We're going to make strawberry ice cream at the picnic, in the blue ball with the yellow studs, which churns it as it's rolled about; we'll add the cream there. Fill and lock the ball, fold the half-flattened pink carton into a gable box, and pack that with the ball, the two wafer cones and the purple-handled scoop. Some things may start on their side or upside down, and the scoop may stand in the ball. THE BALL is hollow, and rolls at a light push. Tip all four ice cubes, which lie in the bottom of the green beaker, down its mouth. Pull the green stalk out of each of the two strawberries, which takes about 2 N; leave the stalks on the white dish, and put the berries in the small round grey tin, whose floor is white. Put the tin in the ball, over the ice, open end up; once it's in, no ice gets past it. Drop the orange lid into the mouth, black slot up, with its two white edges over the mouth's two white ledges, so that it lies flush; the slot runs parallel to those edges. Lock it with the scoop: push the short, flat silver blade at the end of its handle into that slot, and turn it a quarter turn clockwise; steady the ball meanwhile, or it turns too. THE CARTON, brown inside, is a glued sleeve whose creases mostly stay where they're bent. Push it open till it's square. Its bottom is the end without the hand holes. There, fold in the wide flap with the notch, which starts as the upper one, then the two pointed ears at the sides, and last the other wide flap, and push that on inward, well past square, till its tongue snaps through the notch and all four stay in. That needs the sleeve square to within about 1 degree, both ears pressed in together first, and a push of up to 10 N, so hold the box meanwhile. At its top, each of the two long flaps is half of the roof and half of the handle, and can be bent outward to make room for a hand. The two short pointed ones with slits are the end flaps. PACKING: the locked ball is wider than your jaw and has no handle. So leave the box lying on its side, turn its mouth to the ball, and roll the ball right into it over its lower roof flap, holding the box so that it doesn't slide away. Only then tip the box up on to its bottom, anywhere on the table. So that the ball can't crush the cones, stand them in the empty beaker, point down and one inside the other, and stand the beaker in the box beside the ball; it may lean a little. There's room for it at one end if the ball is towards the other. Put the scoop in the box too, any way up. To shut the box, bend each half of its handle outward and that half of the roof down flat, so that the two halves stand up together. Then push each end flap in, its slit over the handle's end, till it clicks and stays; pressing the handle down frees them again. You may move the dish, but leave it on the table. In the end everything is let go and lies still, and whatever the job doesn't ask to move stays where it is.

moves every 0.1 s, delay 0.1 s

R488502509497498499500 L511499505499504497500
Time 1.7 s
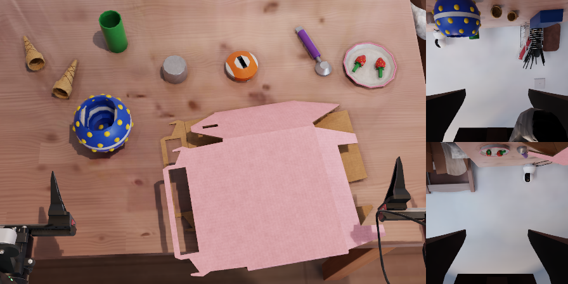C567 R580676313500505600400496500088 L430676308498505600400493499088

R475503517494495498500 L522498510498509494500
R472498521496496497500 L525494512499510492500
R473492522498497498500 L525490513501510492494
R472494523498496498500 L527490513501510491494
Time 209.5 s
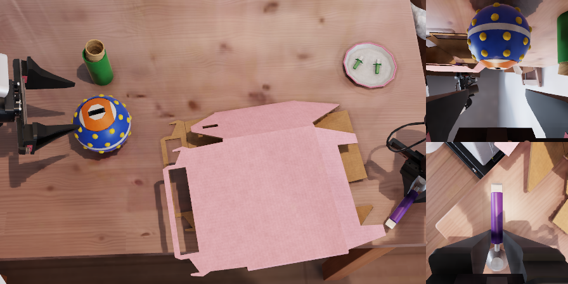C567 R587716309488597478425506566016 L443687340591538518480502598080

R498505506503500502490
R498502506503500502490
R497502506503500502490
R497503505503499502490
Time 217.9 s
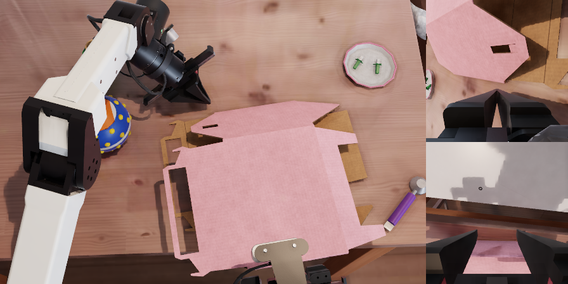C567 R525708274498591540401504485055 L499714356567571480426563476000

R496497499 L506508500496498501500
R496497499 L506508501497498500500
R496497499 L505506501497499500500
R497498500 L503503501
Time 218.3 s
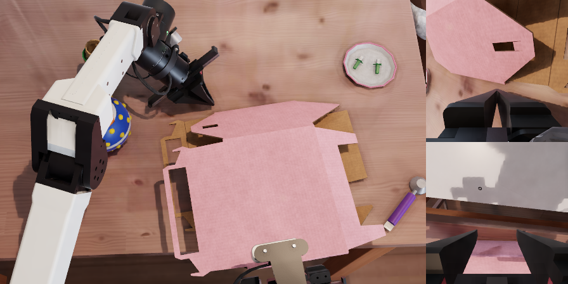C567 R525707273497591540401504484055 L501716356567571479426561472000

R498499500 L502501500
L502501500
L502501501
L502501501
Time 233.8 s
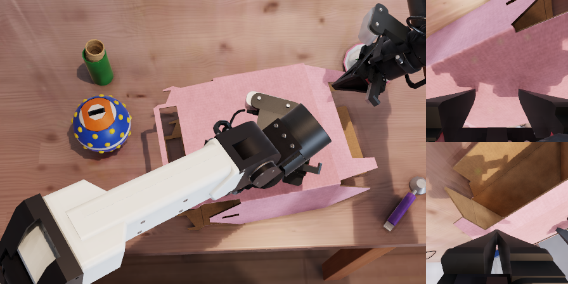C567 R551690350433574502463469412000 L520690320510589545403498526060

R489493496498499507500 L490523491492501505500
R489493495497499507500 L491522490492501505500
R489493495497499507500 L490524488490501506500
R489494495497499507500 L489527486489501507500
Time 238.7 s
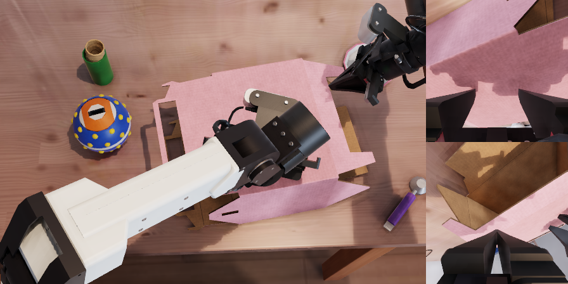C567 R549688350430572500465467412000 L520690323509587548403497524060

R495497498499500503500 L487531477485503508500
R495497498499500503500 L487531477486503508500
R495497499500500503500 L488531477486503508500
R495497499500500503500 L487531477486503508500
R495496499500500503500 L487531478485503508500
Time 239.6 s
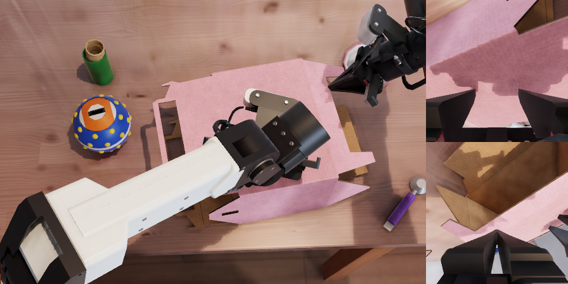C567 R549689350430571500465467412000 L520690323509587548403497524060

R496496499 L487531477485503508500
R496497499 L487531478485503508500
R497497498 L487531477485503508500
R497497498 L487531477485503508500
R497497499 L488531477485503508500
R497497498 L488531477485503508500
R497497498 L488531473486503508500
R497497499 L489531470486503508500
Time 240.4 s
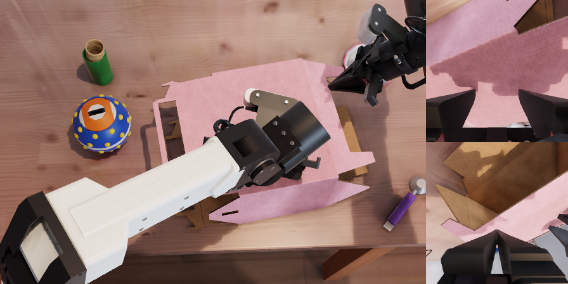C567 R549689350430571500465467412000 L520690323509587548403497523060

R494505496499499503500 L488531468486503508500
R491512493499499503500 L489531465485504508500
R490518494 L489531467484504508500
R490517497 L488531470484504509500
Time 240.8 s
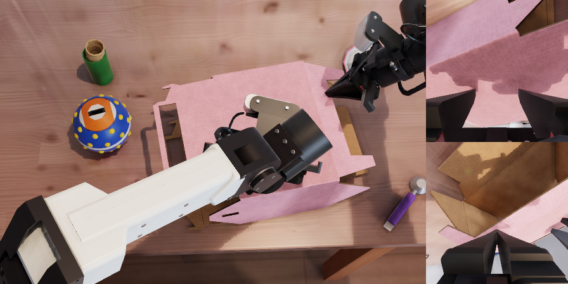C567 R548692348430571499466465413000 L520690321509586550403497522060

R486515498 L488531472483504508500
R483512496 L488532472483504508500
R486506497 L488532473484504508500
R490503497 L488532473484504508500
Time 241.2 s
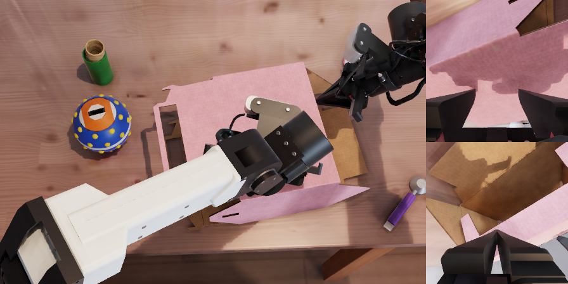C567 R545697347429570500466466412000 L520690321509586550403497522060

R502500510 L488531473484504508500
R511500523 L488531473484504508500
R513501522 L488531473484504508500
R509502523 L488532473484504508500
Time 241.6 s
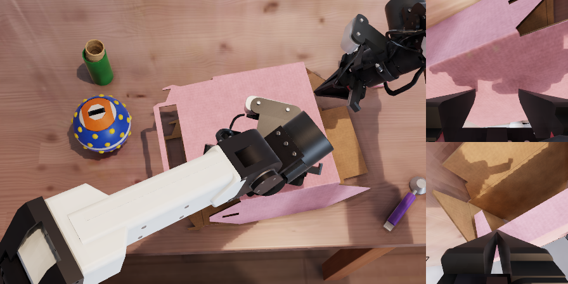C567 R545698352429571500466467412000 L520690321509586550403497522060

R503502528 L488532473484504508500
R500504529 L488531473484504508500
R500504516498500502500 L488531473484504508500
R499510505498500502500 L488532473484504508500
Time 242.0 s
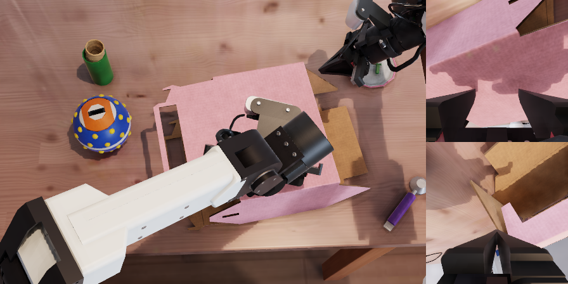C567 R548699364429571501466467412000 L520690321509586550403497522060

R499515502 L488532473484504508500
R498518503 L488532474484504508500
R499516503 L488531474484504508500
R499512503 L487531474484504508500
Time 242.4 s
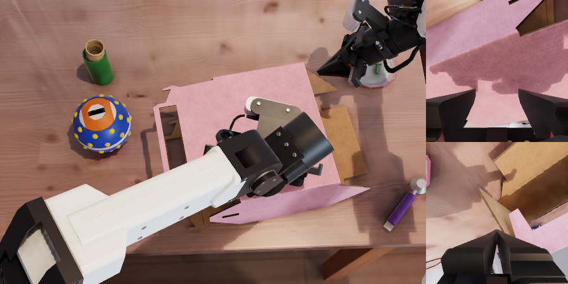C567 R548704366429571500466466412000 L520690320509586550403497522060

R499510502 L488531474484504508500
R498510502 L488532474484504508500
R498509501 L488532474484504508500
R498510501 L488532474484504508500
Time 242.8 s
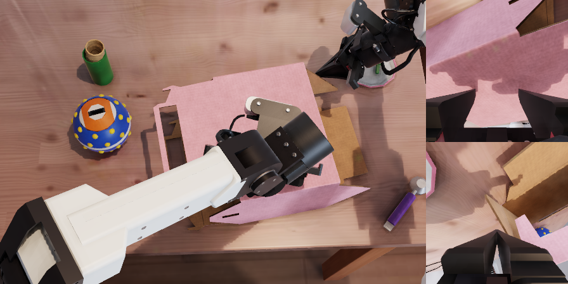C567 R548707367429571500466466412000 L520690320509586550403497522060

R498509501 L488531474484504508500
R498506500 L488531474484504508500
R498503500 L488531474484504508500
R498501499 L487532474484504508500
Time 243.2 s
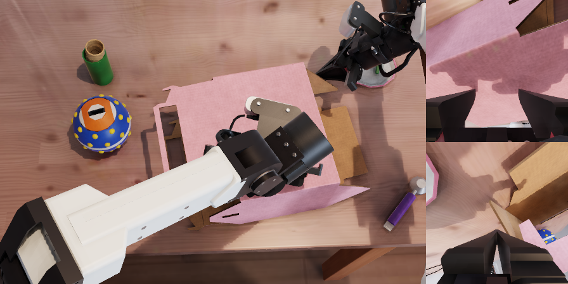C567 R548709367429571500466466412000 L520690320509586550403497522060

R498501499 L488531474484504508500
R499502499 L488531474484504508500
R498501499 L487532474484504509500
R498501499 L488532474484504508500
R498501499 L488531474484504508500
R498501499 L488532474484504508500
R498501499 L488532474484504508500
R498501499 L487531474484504508500
R498501499 L488531474484504508500
L488532474484504508500
L488531474484504508500
L488531474484504508500
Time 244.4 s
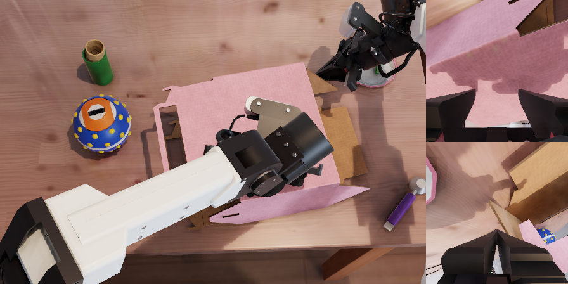C567 R548710367428570500466465412000 L520690320509586550403497522060

L487532474484504508500
L488531474484504508500
R500501490 L488531471484504508500
R500501481 L488531469484504508500
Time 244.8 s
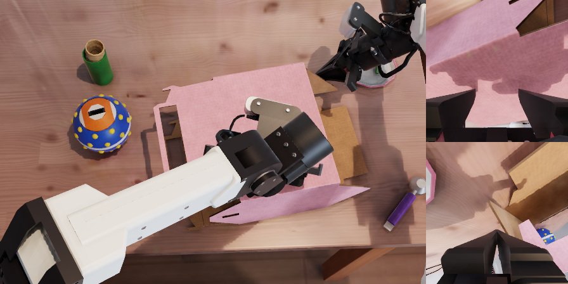C567 R548710367428570500467465412000 L520690320509586550402497522060

R498499479 L488531470484504509500
R496497481 L488531473484504509500
R492500481 L487531475484504508500
R490502481 L487531476485504508500
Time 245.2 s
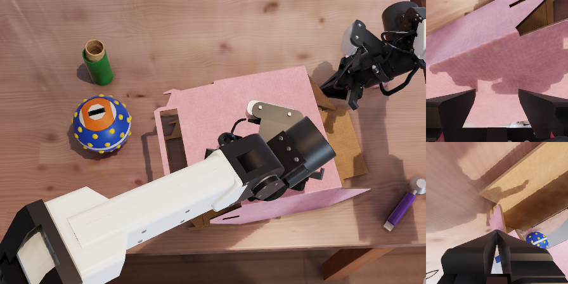C567 R548711358428569499467464413000 L520690319509587549403497522060

R484501486 L488531475485504508500
R479498490 L488531476485504508500
R482497494 L488531477485504508500
R490497498 L488531478485504508500
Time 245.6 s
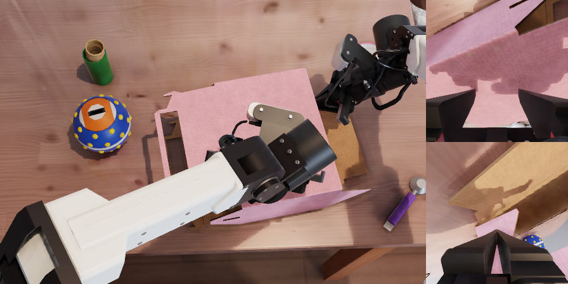C567 R543712352428570500467465412000 L521690318509587549403497523060

R507490492 L488531478485504508500
R518482484 L487531478485504508500
R517482485 L488531478485504508500
R512480482 L488531478485504508500
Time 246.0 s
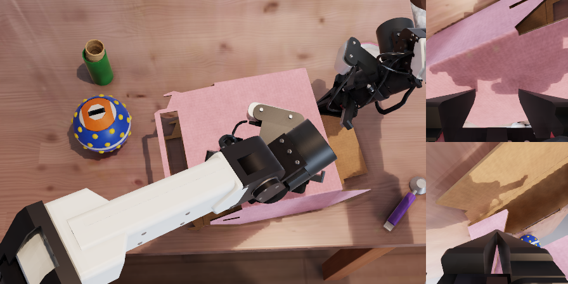C567 R544710349428570499467464413000 L521690318509587549403497523060

R507478475 L488531478485504508500
R507473472 L487531478485504508500
R509480469 L488531478485504508500
R510489465 L488531478485504508500
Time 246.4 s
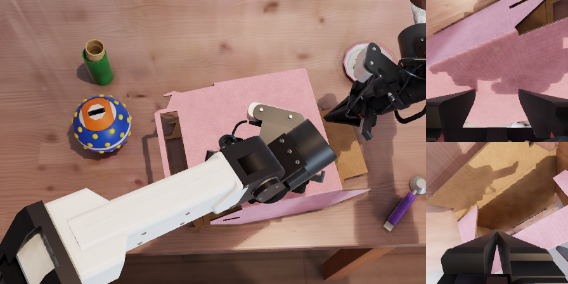C567 R550701340428569500466465413000 L521690318509587549403497523060

R510493465 L488531478485504508500
R510495466 L488531478485504508500
R510497465 L487531478485504508500
R510499464 L487531478485504508500
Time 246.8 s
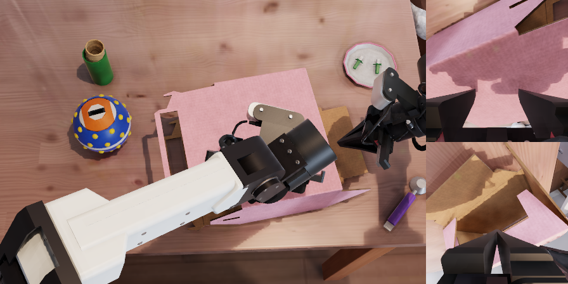C567 R554699326428569499466464413000 L521690318509587549403497523060

R510499463 L488531478485504508500
R511500463 L488531478485504508500
R511500464 L487531478485504508500
R510514471 L488531478485504508500
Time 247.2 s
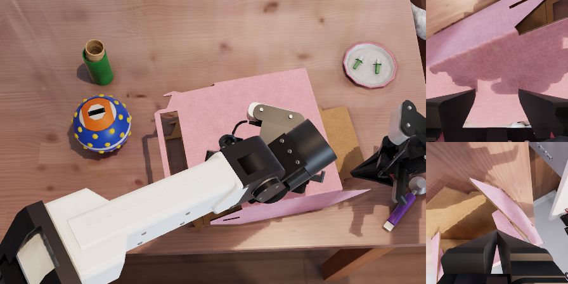C567 R558699313427568500466464413000 L521690318509587549403497523060

R508526477 L488531478485504508500
R506524487 L487531478485504508500
R502521502502499498500 L487531478485504508500
R499523512 L488531478485504508500
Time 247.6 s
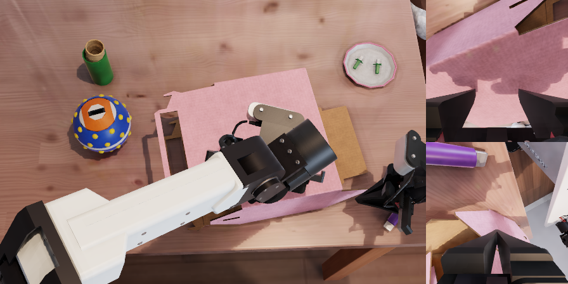C567 R560706305427568499467463413000 L521690318509587549403497523060

R494516519 L488531478485504508500
R490506523 L487531478485504508500
R485500524 L487531478485504508500
R482500521 L488531478485504508500
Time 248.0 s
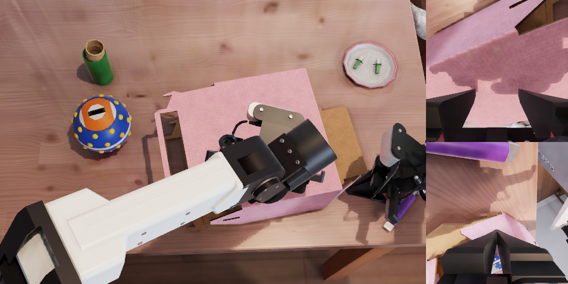C567 R558711310428569499468465412000 L521690318509587549403497523060

R477499515 L488531478485504508500
R473498510 L487531478485504508500
R481497506 L487531478485504508500
R491497504 L488531478485504508500
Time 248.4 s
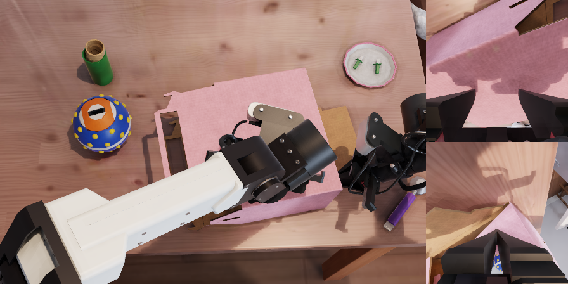C567 R549712315429570498467465412000 L521690318509587549403497523060

R507497509504497501514 L488531478485504508500
R517497515506492501512 L487531478485504508500
R516499519510487500528 L487531478485504508500
R510501518512483499520 L488531478485504508500
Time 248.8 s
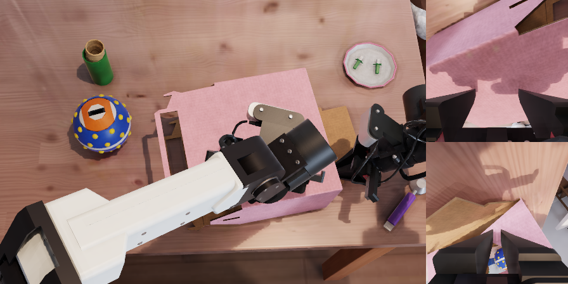C567 R551712320428570499470468410011 L521690318509587549403497523060

R506502518513480498531 L488531478485504508500
R506503519513480498522 L487531478485504508500
R507503518513480498532 L488531478485504508500
R507503518513481498522 L488531478485504508500
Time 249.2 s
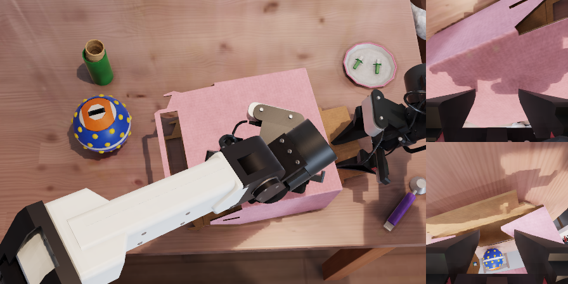C567 R554712328428570494491482402048 L521690318509587549403497523060

R505503515511482498528 L487531478485504508500
R503503514510483497518 L487531478485504508500
R490502505506489498510 L488531478485503508500
R478501497503494498500 L488531478485504508500
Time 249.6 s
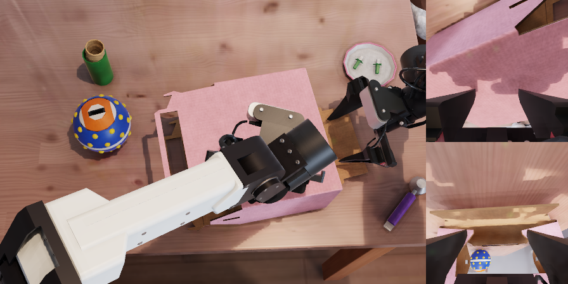C567 R555713336431571490514499401085 L521690318509587549403497523060

R471501494 L487531478485504508500
R469498496 L487531478485504508500
R494495500 L488531478485504508500
R520493503 L488531478485504508500
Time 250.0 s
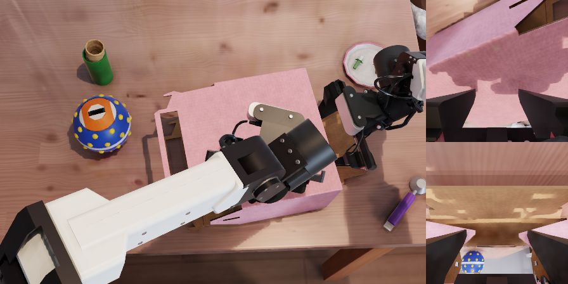C567 R546714334432573488519501402086 L521690318509587549403497523060

R536492505499501501500 L488531478485504508500
R537496502498502506480 L487531478485504508500
R536497501498503510480 L487531478485504508500
R532497501498505515460 L488531478485504508500
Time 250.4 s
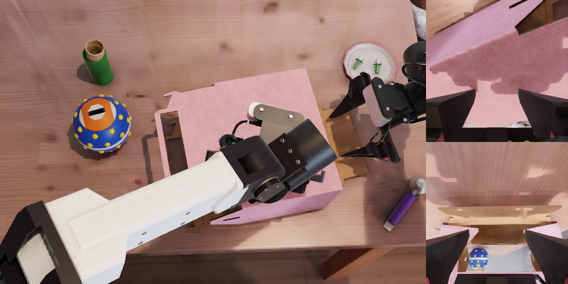C567 R556712337430571490516501401079 L521690318509587549403497523060

R529497502498507518470 L488531478485503508500
R525498501498507520460 L487531478485504508500
R522497500498506519469 L487531478485504508500
R514496499499504513481 L488531478485504507500
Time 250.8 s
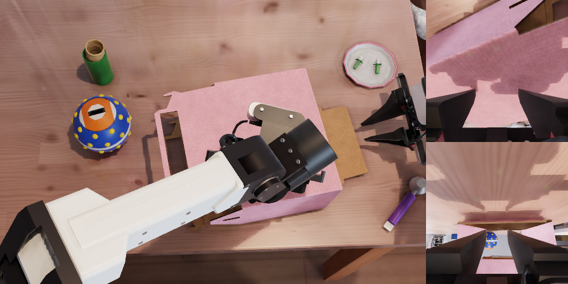C567 R570713340414552497505501400023 L521690318509587549403497523060

R506501498499503510484 L488531478485504508500
R502506499499502508488 L488531478485504508500
R501507498498501505500 L487531478485504508500
R499505497 L488531478485504508500
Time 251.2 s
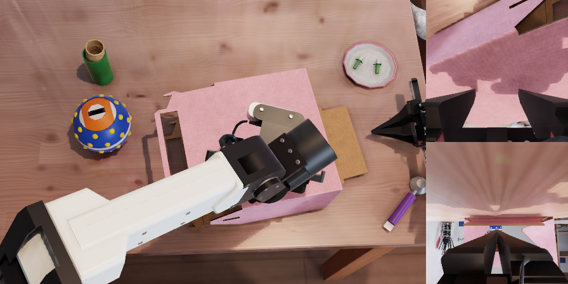C567 R573715340409540500500501400000 L521690318509587549403497523060

R496504497 L488531478485504508500
R495506497 L487531478485504508500
R495507497 L487531478485503508500
R495507498 L488531478485504508500
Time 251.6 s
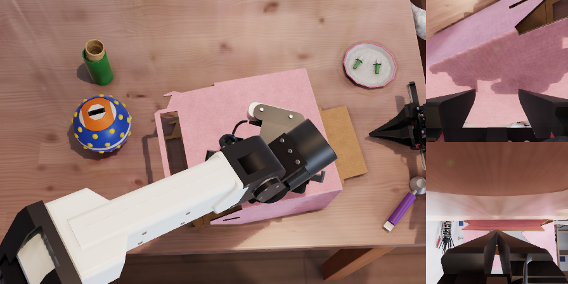C567 R573716340408539500500501400000 L521690318509587549403497523060

R495507498 L487531478485504508500
R496505498 L487531478485503508500
R498502498 L488531478485504508500
R499500498 L488531478485504508500
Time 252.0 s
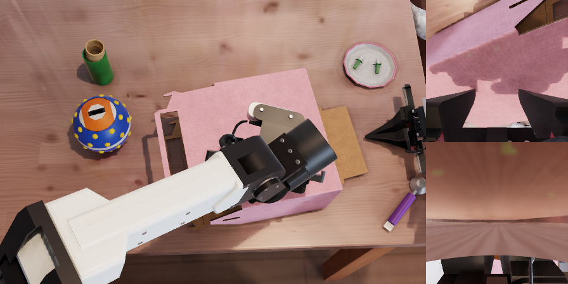C567 R571719340408539500500501400000 L521690318509587549403497523060

R498500498 L487531478485503508500
R499499498 L487531478485503508500
R499500498 L487531478485504508500
R498500497 L488531478485504508500
R499499497 L488531478485504508500
R499499498 L487531478485503508500
R499499498 L487531478485504508500
R499499498 L488531478485504508500
R499499498 L488531478485503508500
R499499498 L487531478485504508500
R499499498 L487531478485504507500
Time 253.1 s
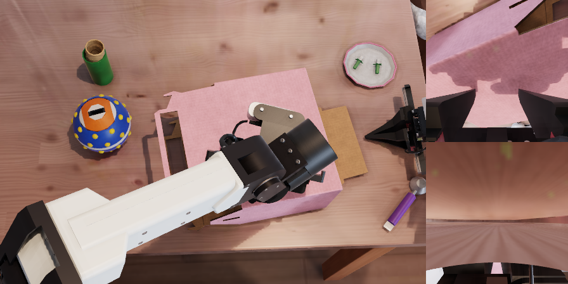C567 R571719340408539500500502400000 L521690318509587549403497523060

R499499497 L488531478485503507500
R499499497 L488531478485504508500
R499499497 L487531478485504508500
R499499498 L487531478485503508500
R499499498 L488531478485504508500
R499499498 L487531478485504508500
